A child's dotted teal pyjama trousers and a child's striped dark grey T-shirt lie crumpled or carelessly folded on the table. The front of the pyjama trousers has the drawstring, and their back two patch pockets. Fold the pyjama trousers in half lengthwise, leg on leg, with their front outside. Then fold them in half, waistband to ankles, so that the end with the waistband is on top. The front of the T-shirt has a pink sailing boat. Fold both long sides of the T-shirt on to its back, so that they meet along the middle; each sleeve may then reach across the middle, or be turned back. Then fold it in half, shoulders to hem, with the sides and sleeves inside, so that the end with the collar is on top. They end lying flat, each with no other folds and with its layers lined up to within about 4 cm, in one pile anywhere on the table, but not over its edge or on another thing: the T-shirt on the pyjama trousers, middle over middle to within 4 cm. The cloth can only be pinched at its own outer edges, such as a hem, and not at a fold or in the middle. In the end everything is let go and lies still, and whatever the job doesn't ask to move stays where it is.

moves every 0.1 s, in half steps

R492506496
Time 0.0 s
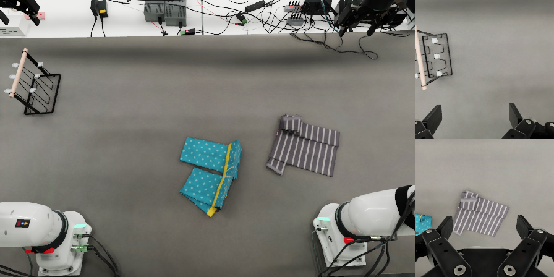C567 R617653402499600497600501503089e628593285 L361644402498600499600502497089e366594285

R486512494
R465528483502502500500
R447542474504504498500
R429552466506506498494
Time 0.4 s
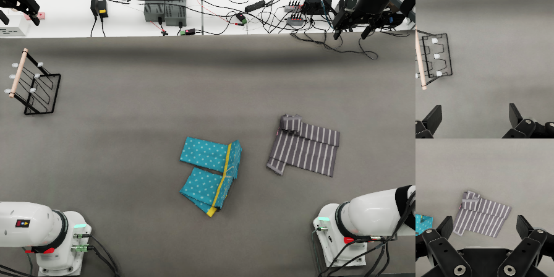C567 R614656402500600496600501503089e628593285 L361644402498600499600502497089e366594285

R423556456508506498494
R426552448508506498494
R432552444510508498500
R434550444510508498500
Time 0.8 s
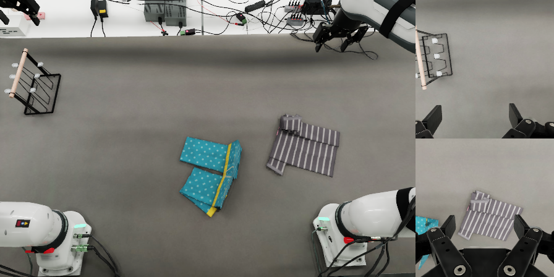C567 R602665398500600498600500502083e626592281 L361644402498600499600502497089e366594285

R436552446510508498500
R453538457508506498500
R453538457508506498494
R449540458508508498494
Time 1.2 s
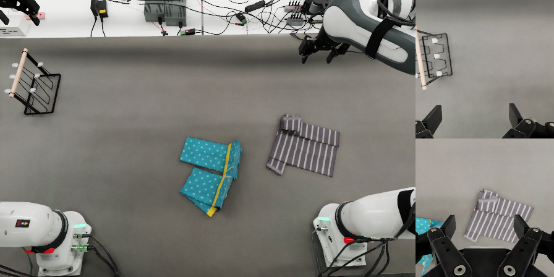C567 R591673392500600501600500500080e626592276 L361644402498600499600502497089e366594285

R441546456510508498494
R453536461508506498500
R451536459508506498500
R451538459510508498500
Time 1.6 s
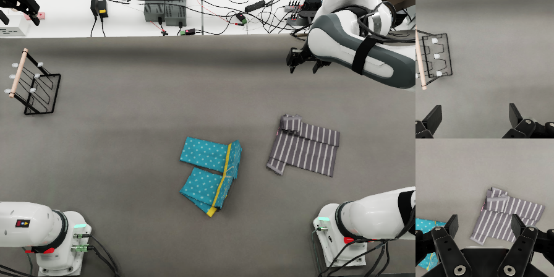C567 R582681388500600503600500498076e625592275 L361644402498600499600502497089e366594285

R443542458510508498500
R457534463508506498500
R455536463508506496493
R453536465510506496493
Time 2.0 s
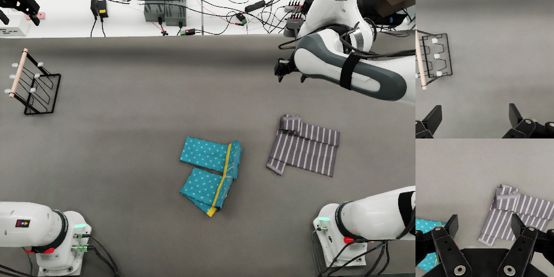C567 R573687383500600505600500496073e624592274 L361644402498600499600502497089e366594285

R445542462512508496493
R457534469510506496500
R455538467510506496500
R453542469510506496500
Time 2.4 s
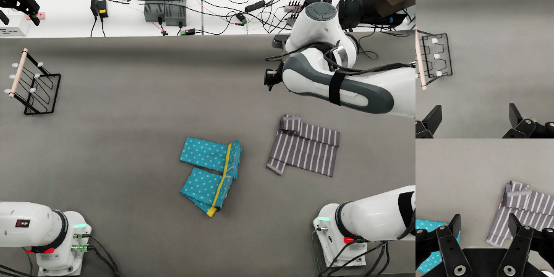C567 R565694378501600508600500494069e622592273 L361644402498600499600502497089e366594285

R445548468510506496500
R455540475508506496500
R451544476508506496493
R447546478508506498493
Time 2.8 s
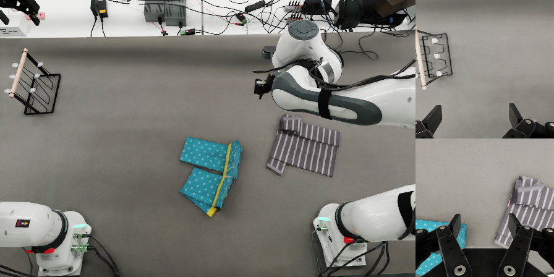C567 R557700373502599511600499492066e621592274 L361644402498600499600502497089e366594285

R439554474508506498494
R451544478506504498500
R447546476506504498500
R445546476508506498500
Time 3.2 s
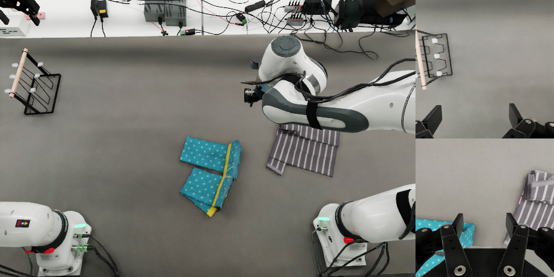C567 R549707369503599513600499491063e618592277 L361644402498600499600502497089e366594285

R435552474510506498500
R447544476508506498500
R445546472506504498493
R445546470506506500493
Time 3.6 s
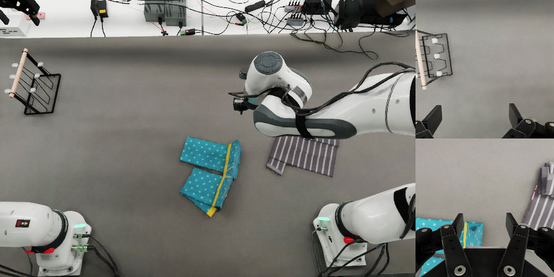C567 R540714365504599515599498489060e615594282 L361644402498600499600502497089e366594285

R437550468508506500493
R449540474508504500500
R449540466506504500500
R447542462508506500500
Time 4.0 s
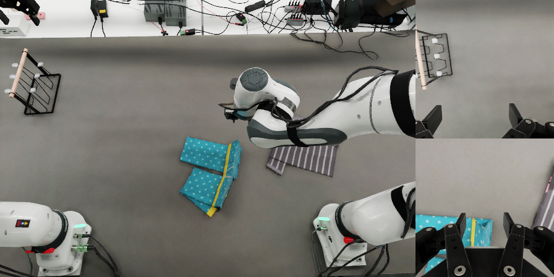C567 R533721359504598517599498487056e612595286 L361644402498600499600502497089e366594285

R441544456508506500500
R451534464506504500500
R451536459506504500494
R451536457508504500494
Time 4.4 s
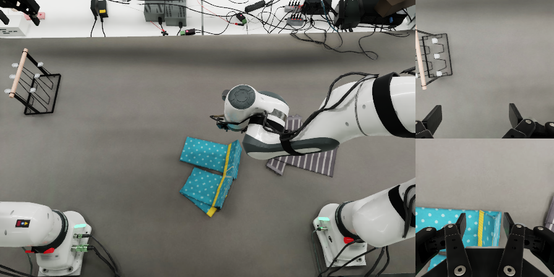C567 R527726353505598519599497486056e609596288 L361644402498600499600502497089e366594285

R446540446508506502494
R453534455506504502500
R453536451506504502500
R453538451508504502500
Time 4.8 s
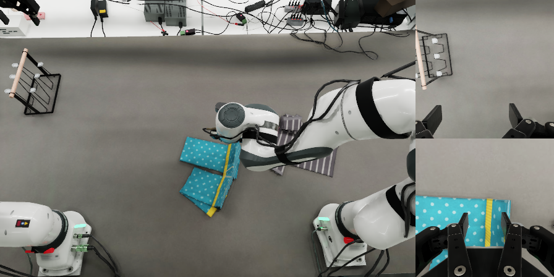C567 R521732344506597522599498484050e605598291 L361644402498600499600502497089e366594285

R450542442508506502500
R457534455506506502500
R464536449506504502493
R470540447508504502493
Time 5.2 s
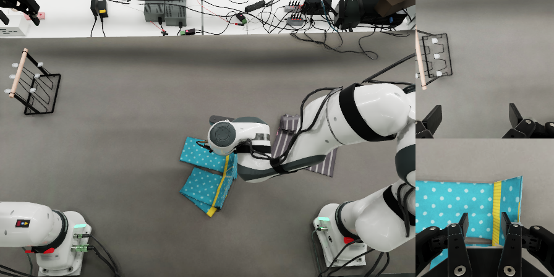C567 R515738335506597524598498482047e600600293 L361644402498600499600502497089e366594285

R474544443508506502493
R486548434508506502500
R502552430508506502500
R526544439506504502500
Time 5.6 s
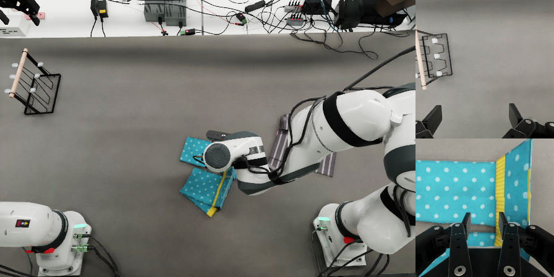C567 R513745325507596527598499480043e596602293 L361644402498600499600502497089e366594285

R546534447506504502500
R563518466
R571504480
R558490492506502502500
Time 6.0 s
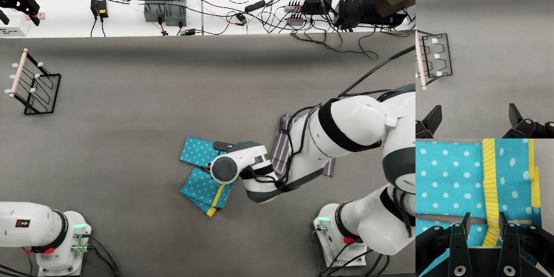C567 R520751319508596526598498479043e595602292 L361644402498600499600502497089e366594285

R556480496506500504500
R550478498508500504500
R550478498506500504500
R544480499506502504500
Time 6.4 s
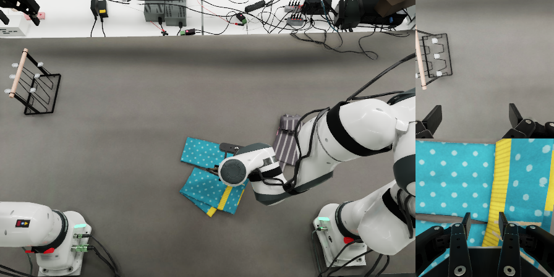C567 R526751317508596526598498480043e598600290 L361644402498600499600502497089e366594285

R540482501506502504500
R536482501506502504500
R534484501506502504500
R532484501506502504500
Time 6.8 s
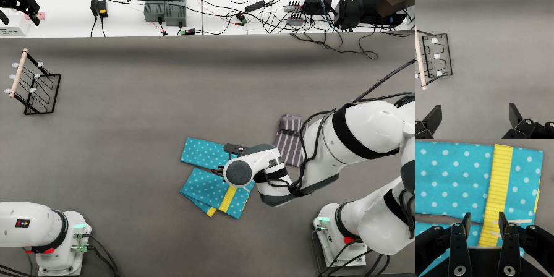C567 R529751317508596527598498480043e600599288 L361644402498600499600502497089e366594285

R528484503506502504500
R526484505506502504500
R526482505506502504500
R522484507506502504500
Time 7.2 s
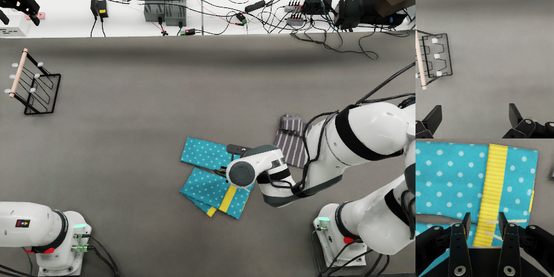C567 R531751316508596527598497479043e601598287 L361644402498600499600502497089e366594285

R518484507506502504500
R514484506506500504500
R512484506506500504500
R512484506506500504500
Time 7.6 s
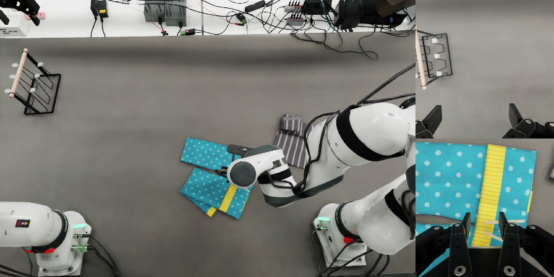C567 R532751316508596527598498479043e602598286 L361644402498600499600502497089e366594285

R512484506506500504500
R512484506504502504500
R510488504
R506492502
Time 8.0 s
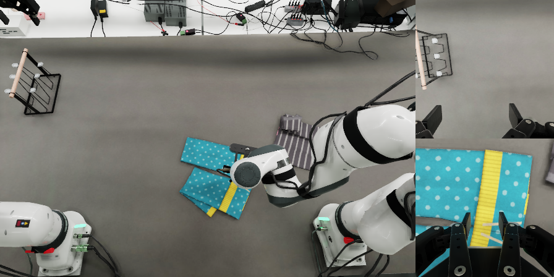C567 R534749317507596529598500479043e604597285 L361644402498600499600502497089e366594285

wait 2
R496504498
R494504498
R494504498
R494504498
R494504498
R494504498
R496504498
R496504498
R496504500
R496504500
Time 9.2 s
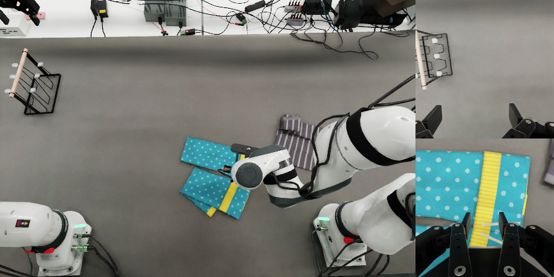C567 R534748317506595529598500479043e604596284 L361644402498600499600502497089e366594285

R498504500
R498504500
hold
hold
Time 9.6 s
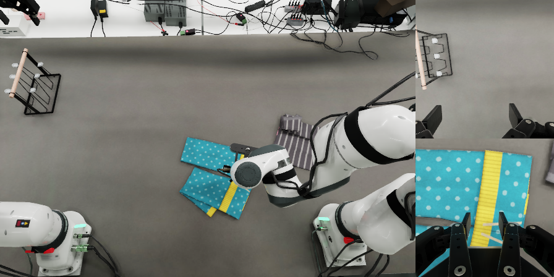C567 R533749317506596528598500479043e604597284 L361644402498600499600502497089e366594285

hold
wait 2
R500506500500504500500
R498512502500508500500
R494528504500516500500
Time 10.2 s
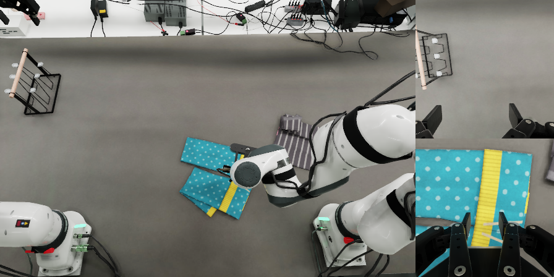C567 R533749317506596528597500477043e603597285 L361644402498600499600502497089e366594285

R490544506502522498500
R488552508502518498500
R488556508502514498500
R492546508502508498500
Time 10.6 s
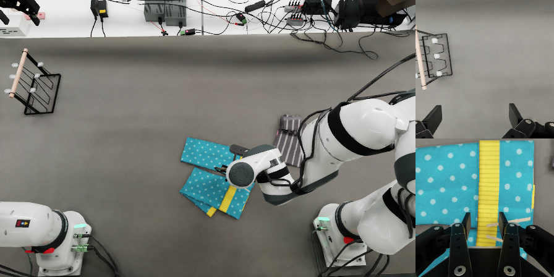C567 R532755317509596526594500466043e598600291 L361644402498600499600502497089e366594285

R496534508
R498518508
R498506508506498498500
R504506504504498498460
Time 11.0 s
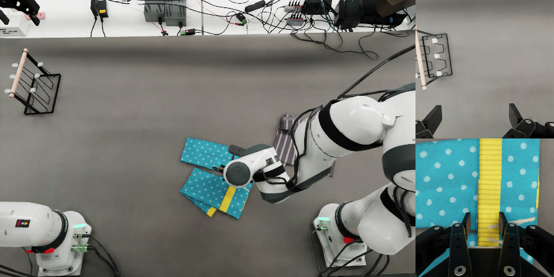C567 R531758317510596526594500465043e596602293 L361644402498600499600502497089e366594285

R504506504504498498460
R504506504504498498460
R510508502504498496472
R514510498504496496487
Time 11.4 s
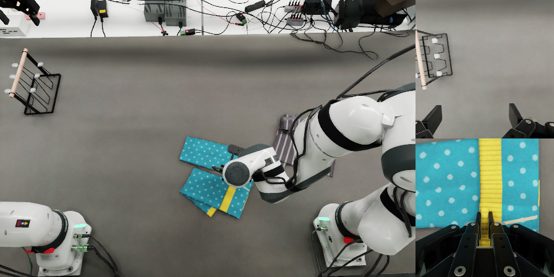C567 R530758317510596526594500465012e596603293 L361644402498600499600502497089e366594285

R510508500504498498488
R508504500502498498488
R508504500500500498488
R508504500
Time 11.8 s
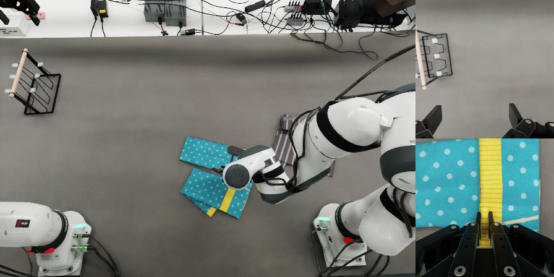C567 R530758317510596528594500466012e595603293 L361644402498600499600502497089e366594285

R508504500
R508504500
R508504500
R512488500500498498490 L510498496500504498500
R516474500498494498490 L518496493500506496500
R524446499496490498490 L539492483502512494500
R532416497496484496490 L559488476502518490500
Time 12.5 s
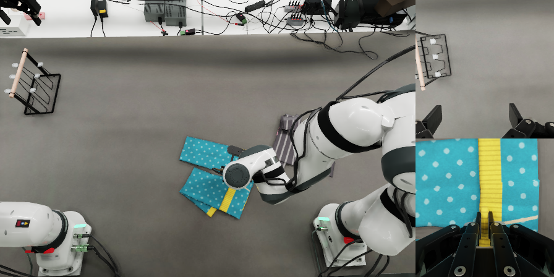C567 R531757317510596526595499468012e596602292 L363644402499600499600501495089e366594285

R534400499496484498490 L565484470502520488500
R538382503498482500490 L573480460504524488493
R544376505500480500490 L575478452504526486493
R546376505500478498490 L580478448506528486493
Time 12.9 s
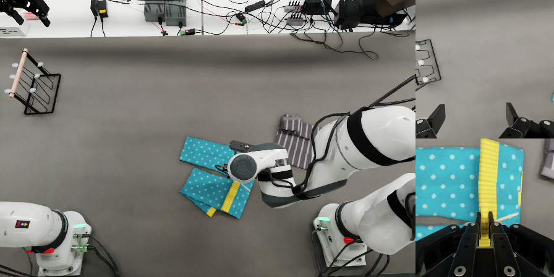C567 R533747316509597523596497474012e604596283 L372642400503600500599497486082e367593282

R542376513502476498490 L582480446506528484500
R535376519502474496490 L584480447508528484500
R527382521500472496490 L580482450508528484500
R519384523498470496490 L580484450508528486494
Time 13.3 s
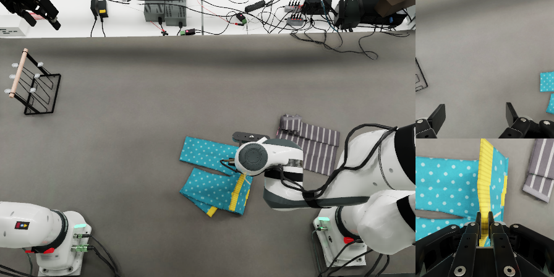C567 R537730319510597523599493486012e617592268 L385638394511599502595490471082e368592276

R511388526496468496490 L579484452510526486494
R505388528494466496490 L579484452510526486494
R499386530492466496490 L581482452510526484500
R495386530492464496490 L580482450510528484500
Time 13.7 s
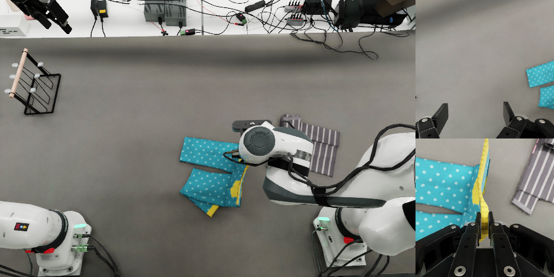C567 R539716324510597523599489501012e624592262 L397636389518598504590485459076e368591270

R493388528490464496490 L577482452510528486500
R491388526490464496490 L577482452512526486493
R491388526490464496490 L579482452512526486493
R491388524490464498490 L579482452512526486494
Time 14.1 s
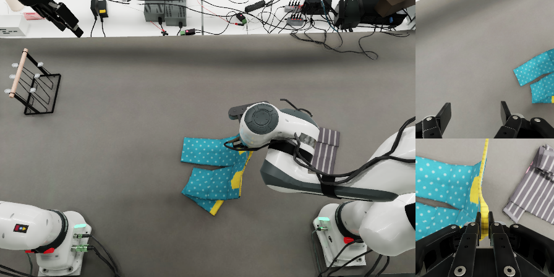C567 R538702329511597522597485518012e628592260 L408633384524597505583482447069e368590266

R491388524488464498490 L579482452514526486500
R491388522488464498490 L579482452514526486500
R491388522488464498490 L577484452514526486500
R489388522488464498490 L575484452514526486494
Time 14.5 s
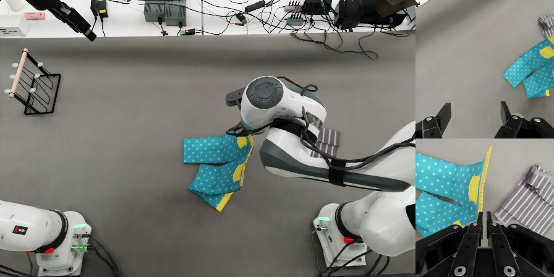C567 R538688335512597520593482533004e629592260 L420631379530595507574481436069e368590261

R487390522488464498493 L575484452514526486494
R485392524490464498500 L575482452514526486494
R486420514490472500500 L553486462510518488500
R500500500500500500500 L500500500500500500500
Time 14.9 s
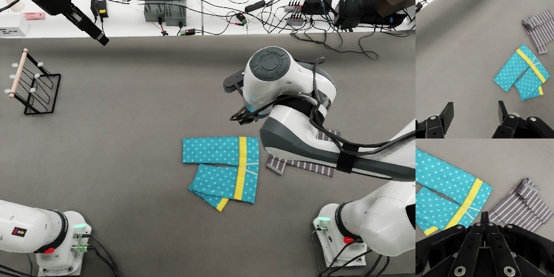C567 R538676340512597520587480544000e630592261 L430629375535593509566481428063e368590258

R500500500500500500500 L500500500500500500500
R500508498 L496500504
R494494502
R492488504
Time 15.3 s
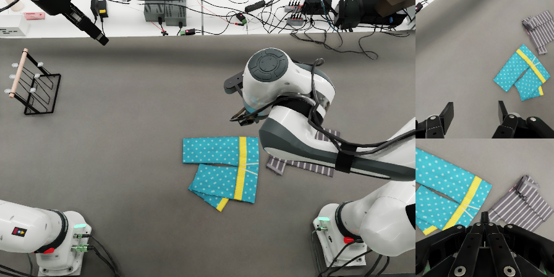C567 R539677339514597519588479543000e630592261 L430629375535593509567481428063e368590258

R492488504
R492488504
R492504502504500504500
R492518500504502506500
R492550496506508506514
R496578494506514508508
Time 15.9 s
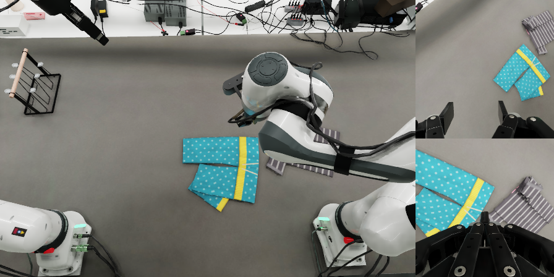C567 R537680339511597520589481541007e629592261 L430629375535593509567481428063e368590258

R500588492506516508507
R502594494508518508500
R502596494508520508506
R500598494508520510506
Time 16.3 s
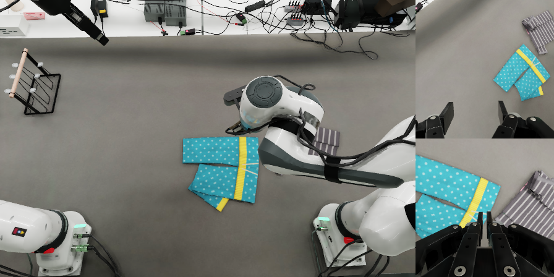C567 R537694337509597522593484532011e628592262 L430629375535593509567481428063e368590258

R500572496506516506506
R502572496506516506506
R500574496506516508506
R498586496508518510506
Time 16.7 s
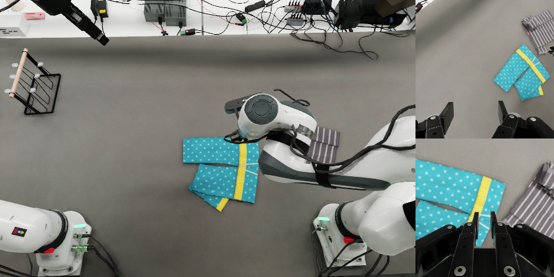C567 R536706336508597524596486524020e625591264 L430629375535593509567481428063e368590258

R500570496506514508500
R500574496504516508506
R498576496504518508506
R498588496506520510506
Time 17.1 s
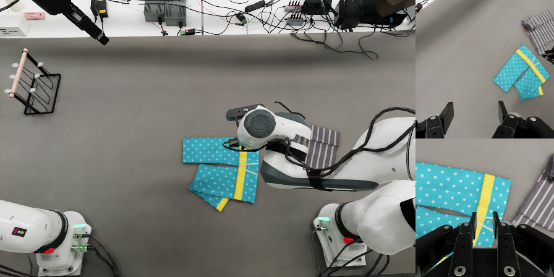C567 R536717335506596526598489516026e621592267 L430629375535593509566481428063e368590258

R500570496504514508500
R500576494504514508506
R498578496504516510506
R496588494506520510506
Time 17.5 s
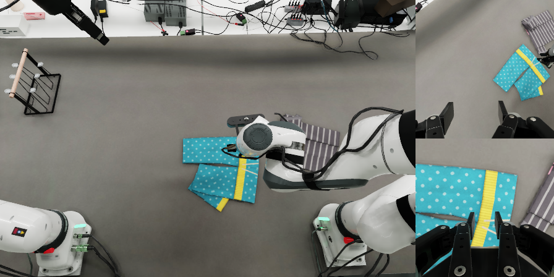C567 R535728334505596528599493508032e616592273 L430629375535593508566481428063e368590258

R498572492502516508500
R498570492500514508506
R496560494500512508506
R496554498502512510506
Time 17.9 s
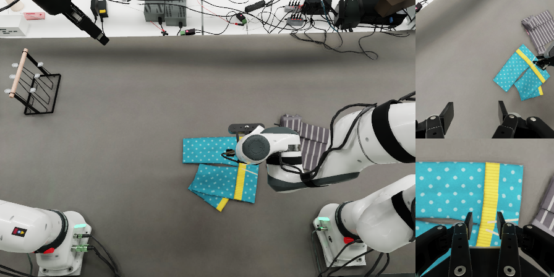C567 R535738332504596529600496502038e611594280 L430629375535593508566481428063e368590258

R496550496502512508500
R496542498500510508500
R496534500500508506500
R496526504500506506500
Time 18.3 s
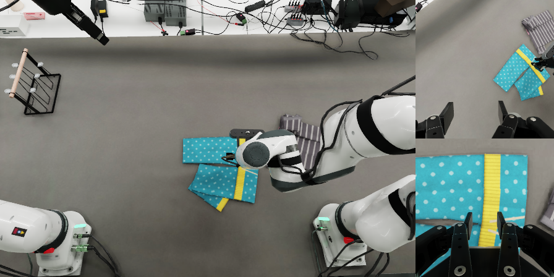C567 R535745331502595530600498497038e607596285 L430629375535593508566481428063e368590258

R494522506500506504500
R494520506500506504500
R494520504500506504500
R494520504500506506500
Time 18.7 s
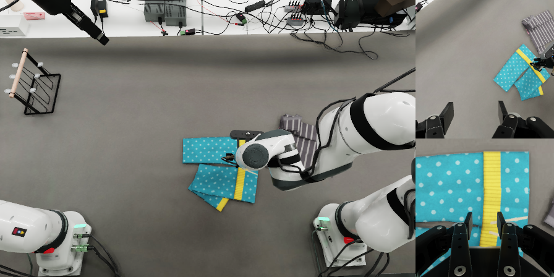C567 R535748331502595530600499495038e606597288 L430629375535593509566482428063e368590258

R494516502500504504500
R494510502
R494504502
R492500504
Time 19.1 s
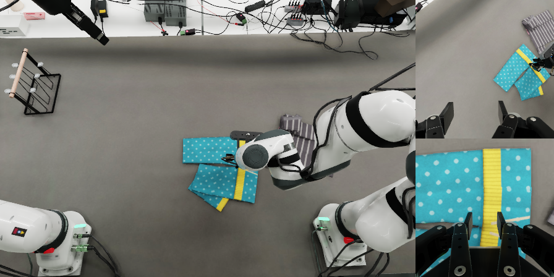C567 R535749331502595530600500494038e605598289 L430629375535593509566482428063e368590258

R494500504
R494500502
R496502502
hold
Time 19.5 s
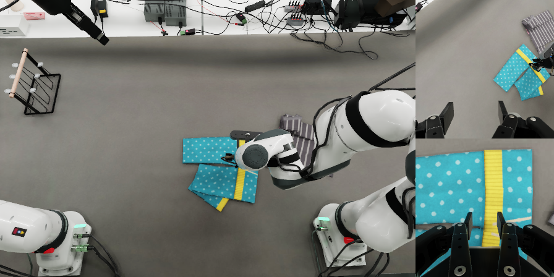C567 R535749331501595530600501494038e605598290 L430629375535593509566482428063e368590258

hold
hold
hold
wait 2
R502506498
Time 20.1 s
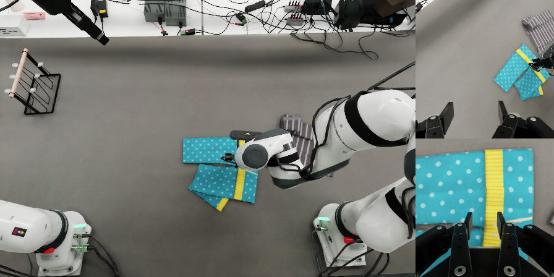C567 R535749331501595530600501494038e604598290 L430629375535593509566482428063e368590258

R504512498
R508524496498502500500
R508532496
R508536496498504498500
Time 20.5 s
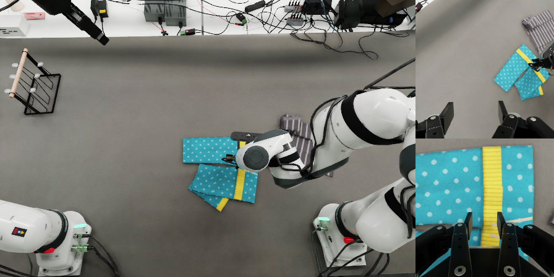C567 R536752331501595530600501493038e603599292 L430629375535593509566482428063e368590258

R504528496
R500524496
R500518498
R500518500
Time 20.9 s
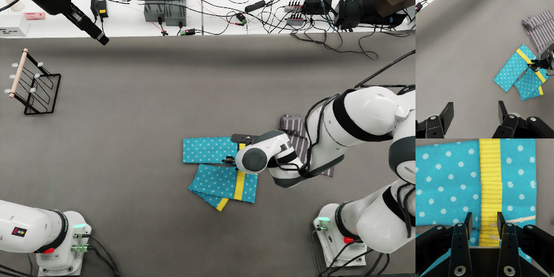C567 R536756330502596530600500492038e601601295 L430629375535593509566482428063e368590258

R502518502
R502514502
R500512500
R498512500
